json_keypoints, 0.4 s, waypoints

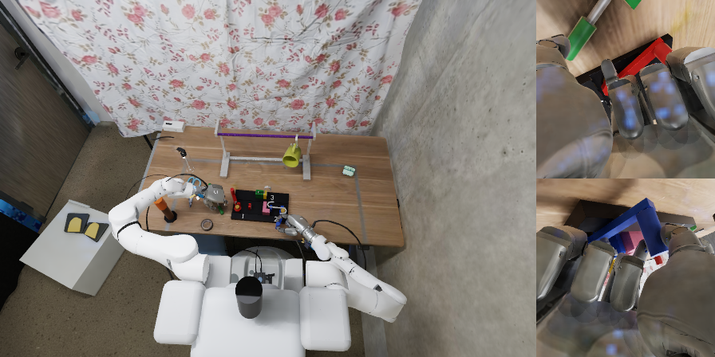R 338 -69 64, 2 71 -71, -100 3 0, 17, tips -58 -148 234, -56 -174 235, -29 -143 139, -8 -144 135, 11 -149 126. L 434 244 55, 16 8 -98, 48 -88 1, 39, tips -67 142 221, -66 192 223, -33 154 124, -12 156 120, 8 162 113. Camera -193 -43 1420, 51 2 -86, 5 -100 0
{"right": {"points": [335.5, -154.2, 148.7, 356.2, -69.7, 64.0, 319.3, -68.8, 64.0], "thumb": [-58.5, -147.6, 234.2], "index": [-56.4, -174.3, 235.2], "middle": [-28.9, -142.6, 138.9], "ring": [-8.2, -143.6, 134.6], "little": [11.4, -148.9, 126.0]}, "left": {"points": [414.6, 234.1, 172.9, 447.8, 218.0, 55.0, 419.5, 269.7, 54.7], "thumb": [-67.2, 142.5, 221.5], "index": [-65.9, 192.2, 222.8], "middle": [-33.0, 153.5, 123.6], "ring": [-11.8, 156.0, 119.8], "little": [8.1, 161.5, 112.5]}}

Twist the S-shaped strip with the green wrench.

{"right": {"points": [341.6, -218.0, 148.7, 354.6, -133.4, 64.0, 334.7, -132.7, 64.0], "index": [-56.3, -174.1, 235.1], "ring": [-8.3, -143.8, 134.5]}, "left": {"points": [414.7, 233.9, 173.1, 448.8, 216.4, 55.2, 418.8, 271.0, 54.9], "thumb": [-67.2, 142.6, 221.4], "index": [-65.7, 191.9, 222.7]}}
